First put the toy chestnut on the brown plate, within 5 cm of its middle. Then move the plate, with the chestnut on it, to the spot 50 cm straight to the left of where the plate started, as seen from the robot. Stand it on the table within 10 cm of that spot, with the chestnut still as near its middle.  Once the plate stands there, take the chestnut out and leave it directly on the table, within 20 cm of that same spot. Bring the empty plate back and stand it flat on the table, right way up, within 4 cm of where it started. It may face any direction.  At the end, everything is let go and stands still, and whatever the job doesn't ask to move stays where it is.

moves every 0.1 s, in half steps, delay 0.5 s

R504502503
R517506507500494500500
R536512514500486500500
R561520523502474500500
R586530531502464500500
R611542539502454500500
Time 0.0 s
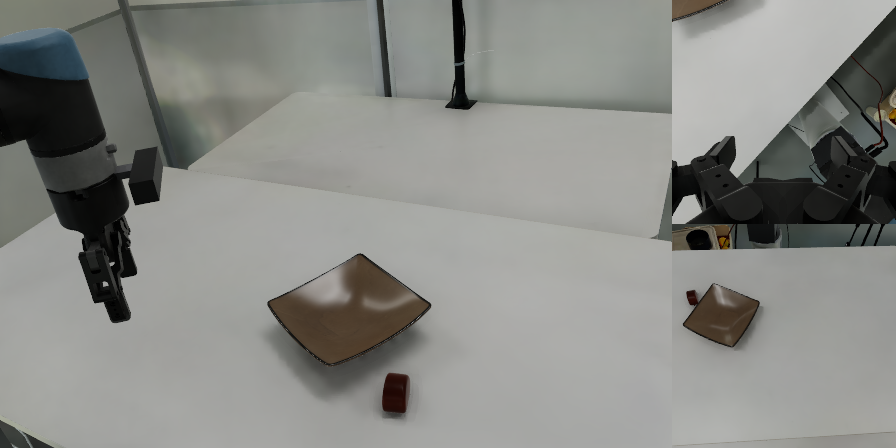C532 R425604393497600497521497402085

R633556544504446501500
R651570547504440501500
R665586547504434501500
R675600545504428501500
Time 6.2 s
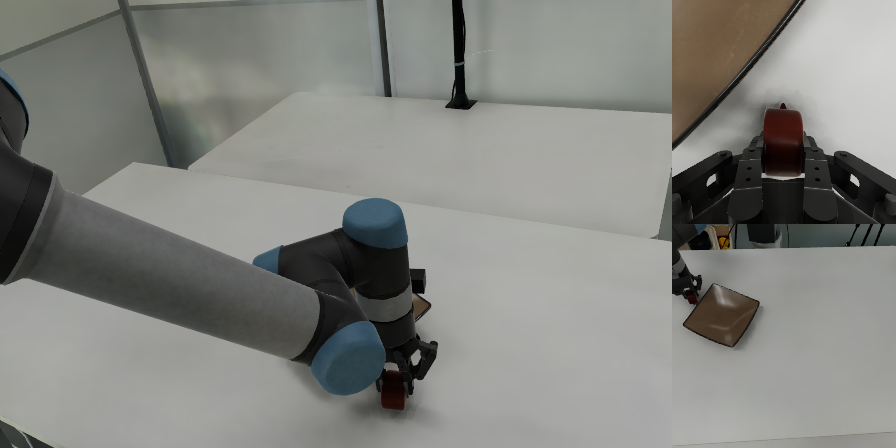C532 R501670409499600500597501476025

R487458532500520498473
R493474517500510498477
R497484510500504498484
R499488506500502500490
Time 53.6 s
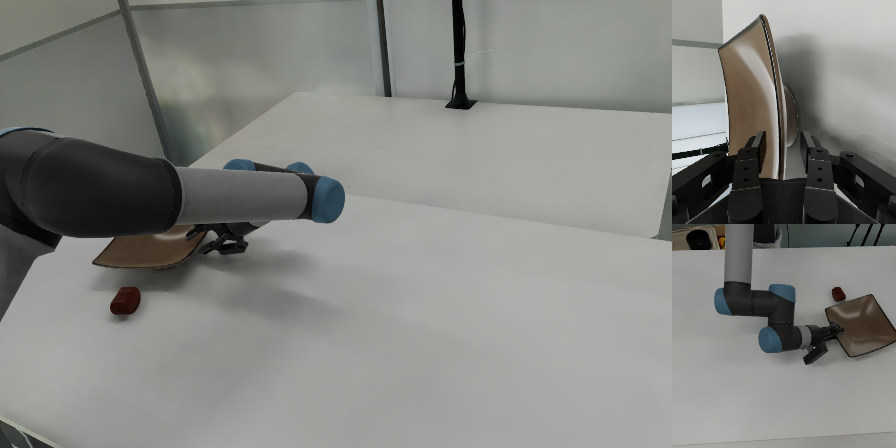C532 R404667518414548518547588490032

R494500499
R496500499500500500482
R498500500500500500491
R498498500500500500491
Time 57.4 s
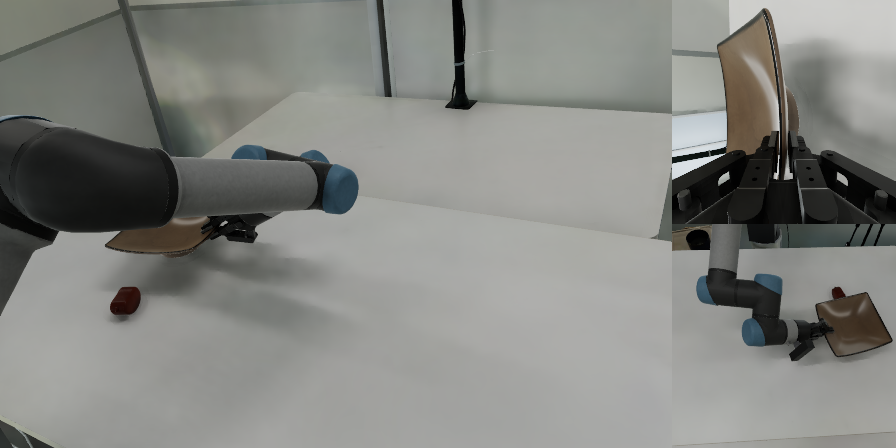C532 R422659510416548526546588486009

R668510339500530500491
R696512287500538500491
R644510334500530502491
R659510291500536502491
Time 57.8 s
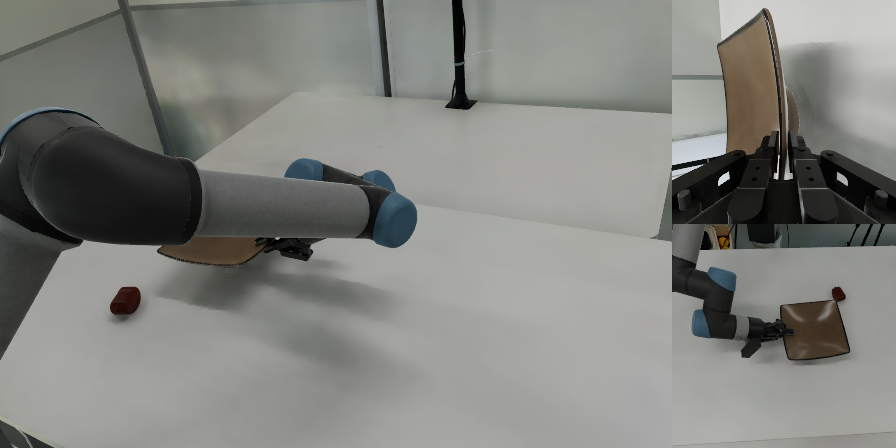C532 R451660493421548538543588479009

R656510271500538502491
R619510312500530502491
R604508318500528500491
R574508355500522500491
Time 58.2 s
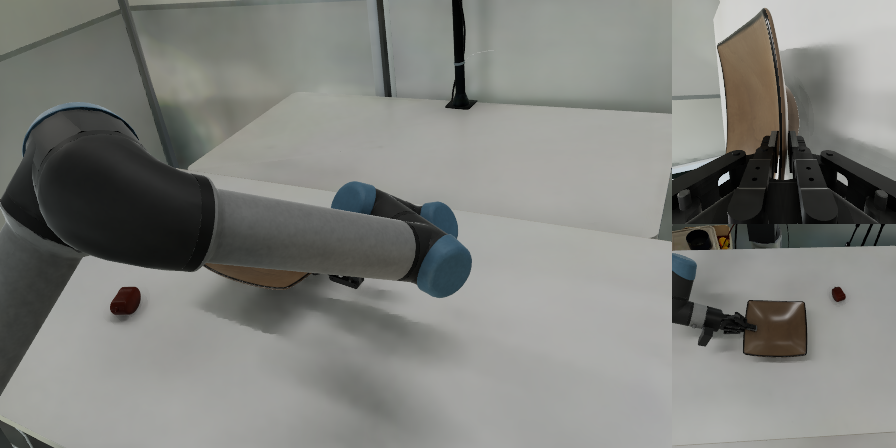C532 R474661471427548549540588473009

R548506398500514500491
R526504435500508500491
R511504465
R503502482
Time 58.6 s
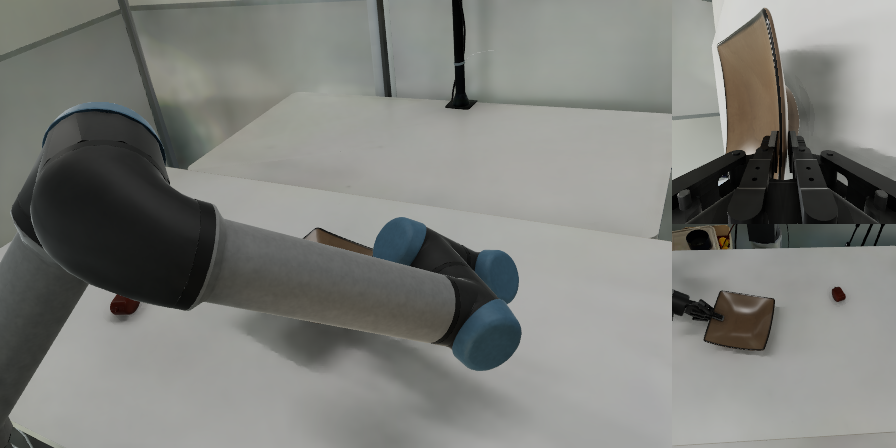C532 R493662445436548560535588468009

R499502492
R497502495
R496502497
R496502499
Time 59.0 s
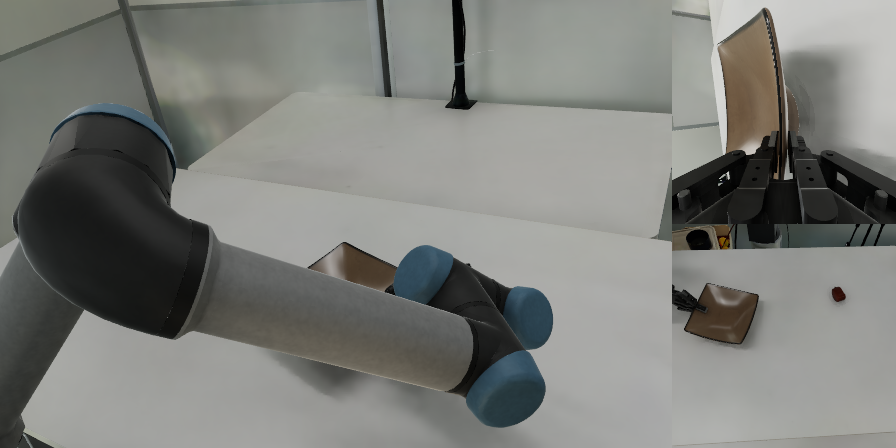C532 R498662436439548563534588466009

hold
hold
hold
hold
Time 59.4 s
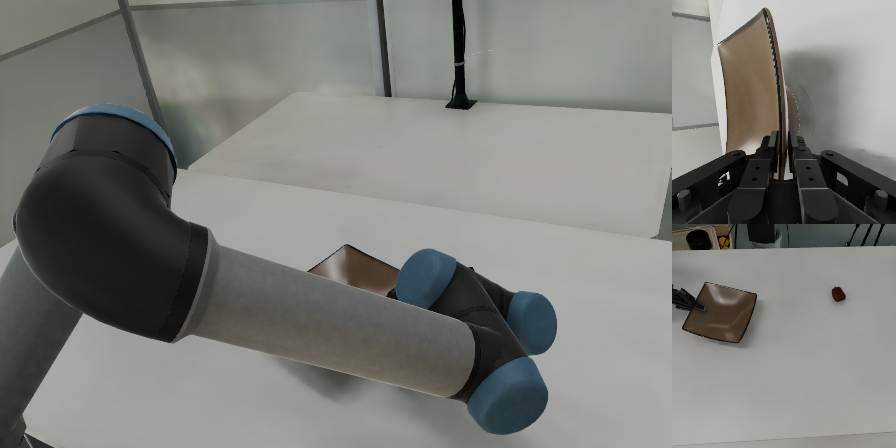C532 R498662435439548563534588466009

R500512502
R500524502
R500528502
R500530500
R500528500
R500522500
R500518500
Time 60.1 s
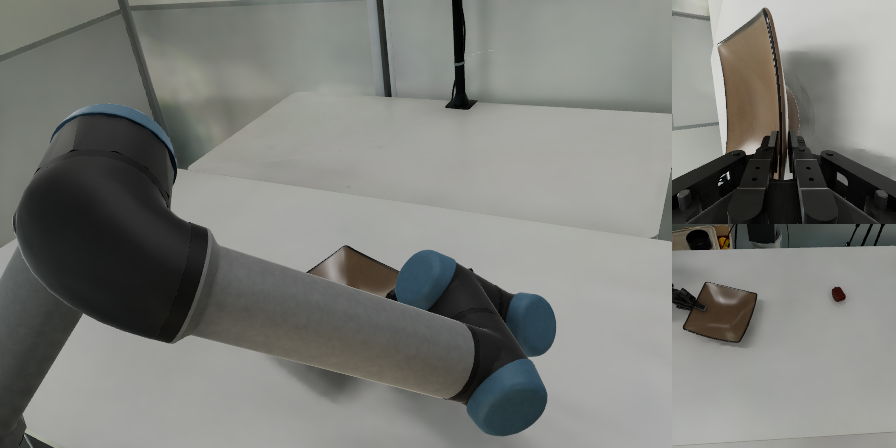C532 R498663434439548563534588466009

R500514500500502502523
R498512500500502502523
R498510500500500502523
R500506500500500502523
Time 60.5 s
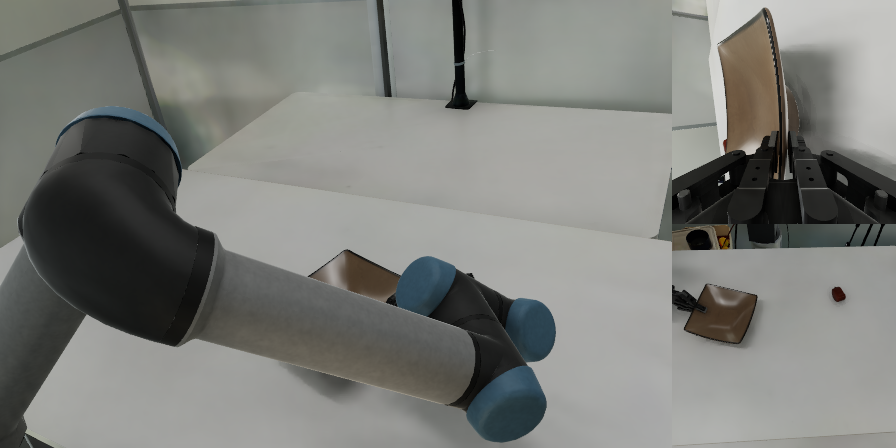C532 R498666434439548563534588466009

R500502500500500500514
hold
hold
hold
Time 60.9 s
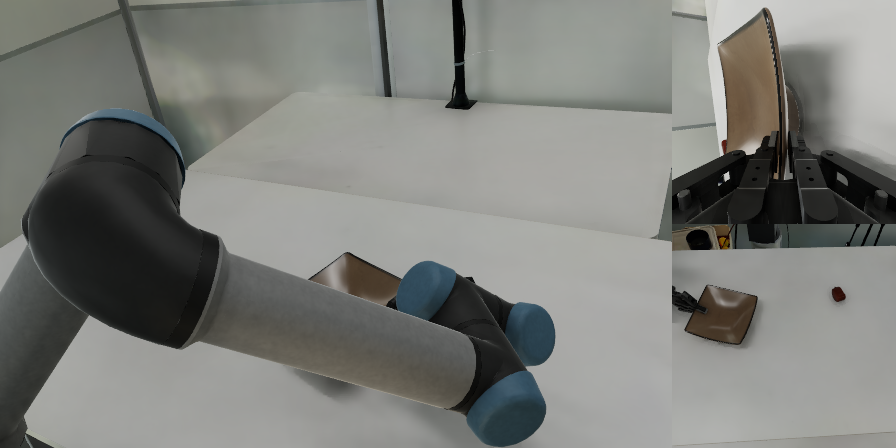C532 R497667435439548563533588466025

hold
hold
hold
hold
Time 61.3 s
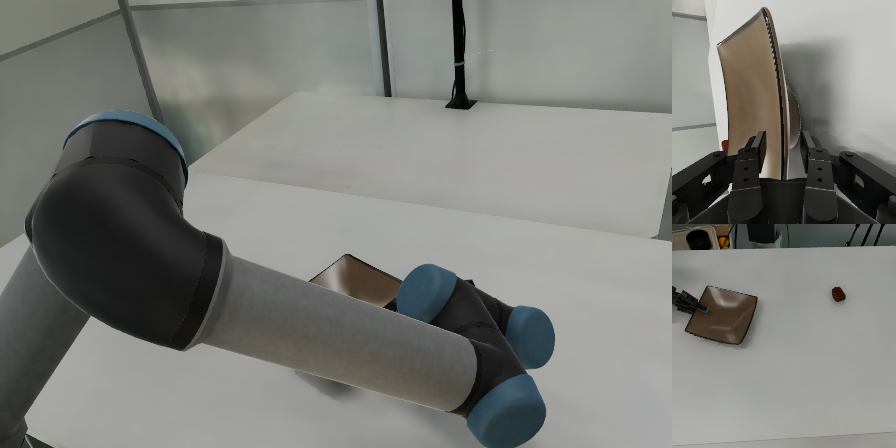C532 R498667434439548563533588466032

R510488489
R521478479
R540458460
R555442444
R557430442500500500540
R553422445500500500540
R545416456500500500540
R538410463500500500540
R526430476500500500539
R517450484500500500524
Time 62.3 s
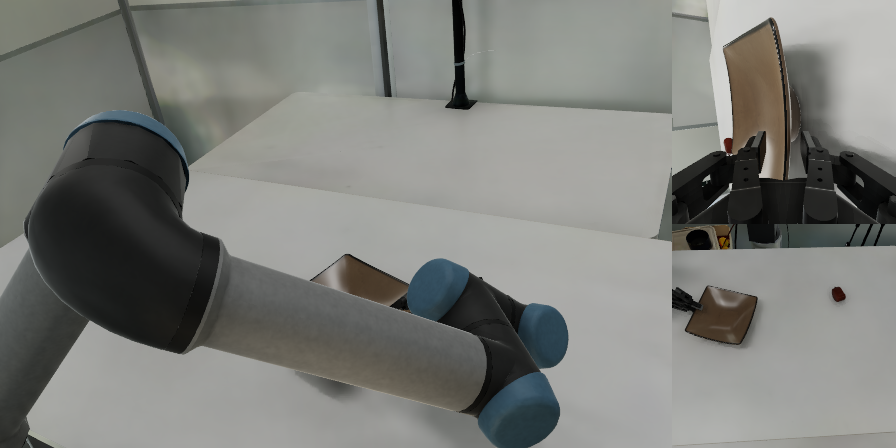C532 R502663430439548563533588466032

R509470491500500500513
R505484495500500500513
R505492497
R502496498
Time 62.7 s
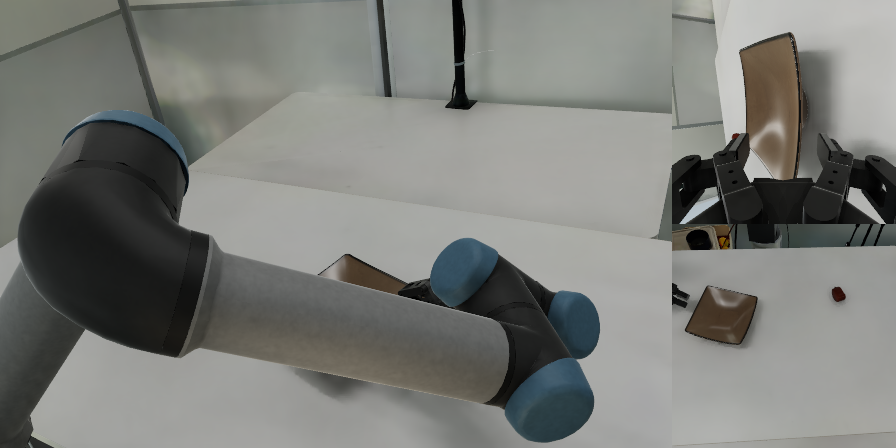C532 R507653424439547563533588466072

hold
hold
hold
hold
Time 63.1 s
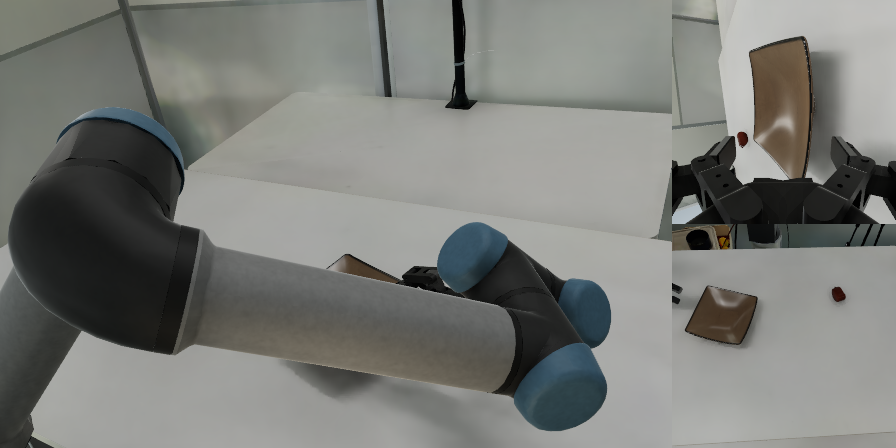C532 R508649423439547563533588466085

hold
hold
hold
hold
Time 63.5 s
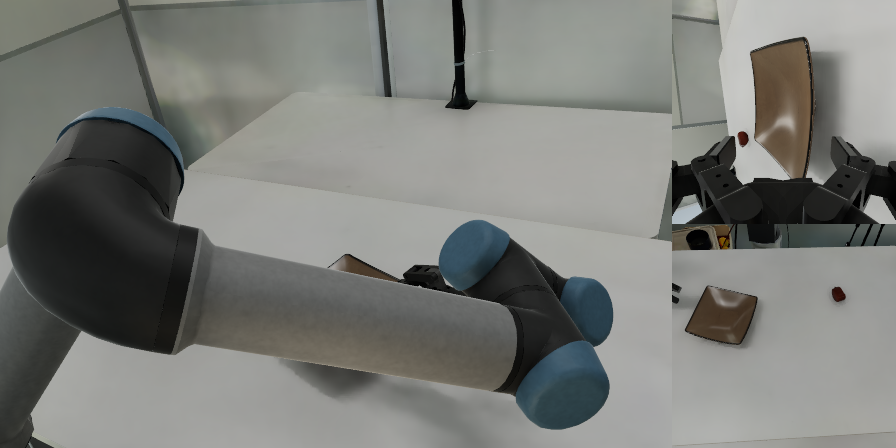C532 R509649423439547563533588466085

hold
hold
hold
hold
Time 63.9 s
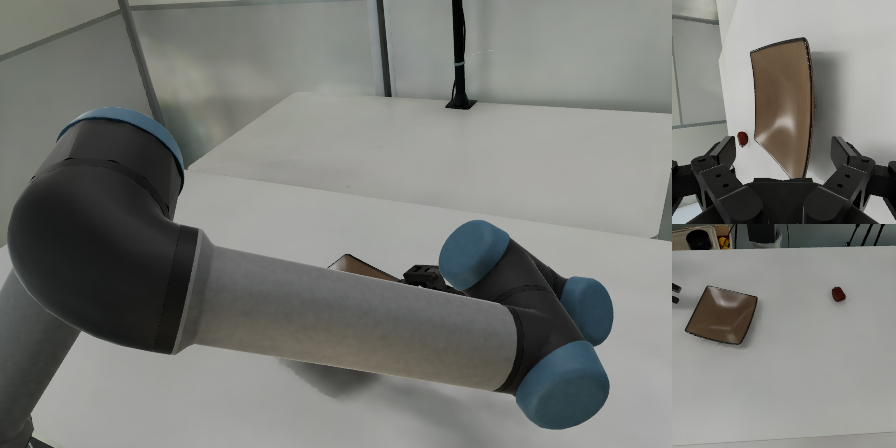C532 R509649423439548563533588466085

hold
hold
hold
hold
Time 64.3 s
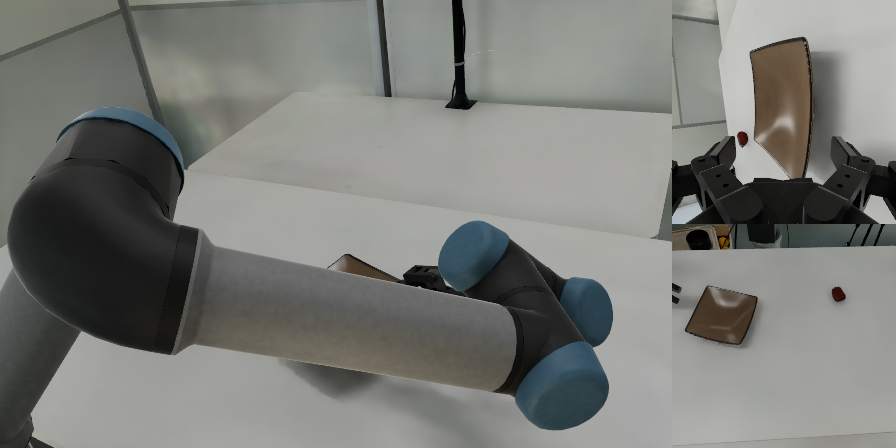C532 R509649423439548563533588466085

done
